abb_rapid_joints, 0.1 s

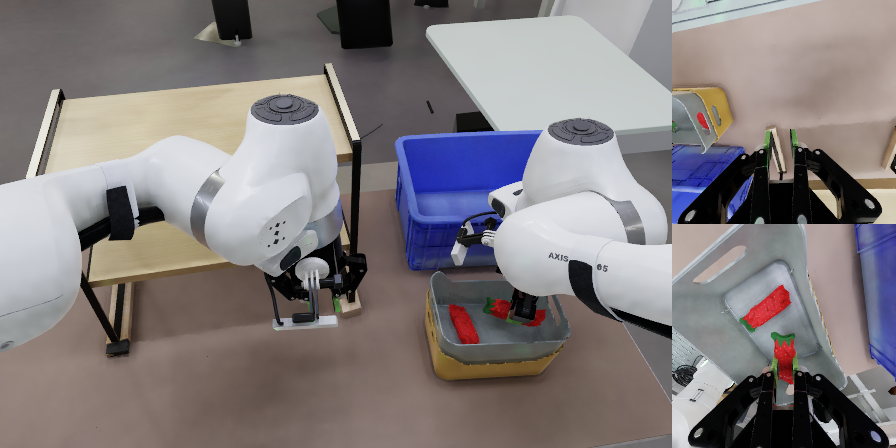R joints 7 -30 1 -154 -2 124 -52, 357 -368 98, 0 0 -100, 88 -48 0, 22. L joints -45 7 -4 -109 -4 120 138, 383 -66 155, -2 -9 -100, 10 99 -10, 32. Camera -69 -11 806, 68 -11 -73, -16 -99 0
T_ROB_R: MoveAbsJ [6.6,-29.7,0.6,-154.3,-2.3,124.4,-52.2], vmax, fine, tool0;
T_ROB_R: g_MoveTo 22.1;
T_ROB_L: MoveAbsJ [-45.5,6.5,-3.6,-109.2,-3.6,119.7,138.3], vmax, fine, tool0;
T_ROB_L: g_MoveTo 31.9;

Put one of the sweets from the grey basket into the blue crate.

T_ROB_R: MoveAbsJ [6.5,-29.8,0.7,-150.2,-2.1,120.1,-49.9], vmax, fine, tool0;
T_ROB_R: g_MoveTo 0.0;
T_ROB_L: g_MoveTo 32.0;
